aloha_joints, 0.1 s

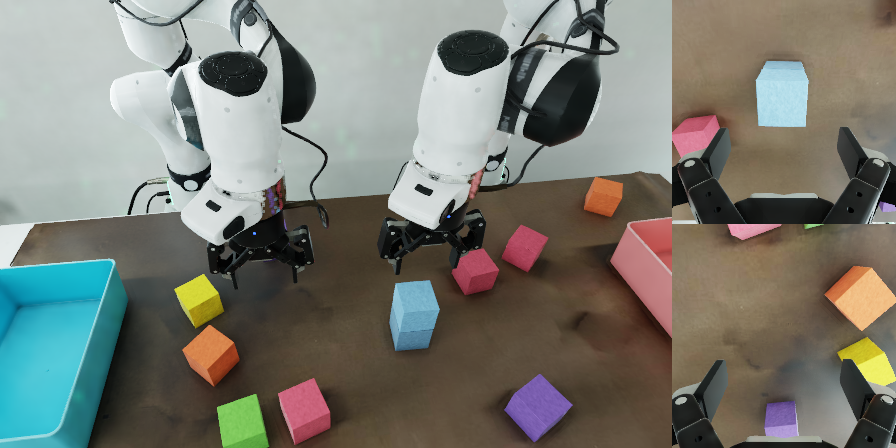R joints 8 3 13 -112 -2 116 23, 534 -196 195, 0 -1 -100, 1 -100 1, 87. L joints -15 19 -27 -87 10 105 -39, 551 50 214, -1 0 -100, 0 -100 0, 87. Camera 963 -139 728, -71 9 -70, 12 99 0
[-0.265, 0.335, -0.463, -1.523, 0.170, 1.826, -0.687, 1.00, 0.139, 0.049, 0.224, -1.948, -0.039, 2.020, 0.399, 0.99]

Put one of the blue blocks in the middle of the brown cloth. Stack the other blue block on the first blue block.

done
